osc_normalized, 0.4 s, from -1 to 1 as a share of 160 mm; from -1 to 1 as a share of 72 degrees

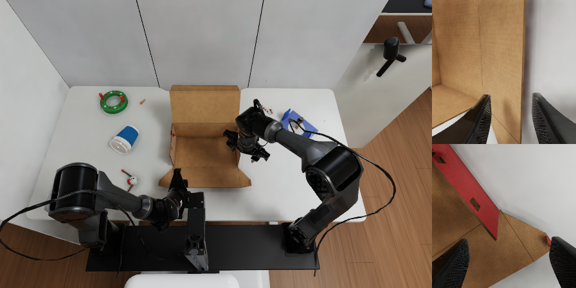R 254 -137 129, 4 -3 -100, -57 -82 1, 69. L 157 72 64, 60 -14 -79, -80 -2 -61, 34. Camera -143 -25 933, 48 -2 -88, -1 -100 1

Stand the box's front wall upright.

[0.000, 0.000, 0.000, -0.002, -0.003, 0.003, -0.39, 0.000, 0.001, 0.003, 0.001, -0.002, -0.002, 0.29]
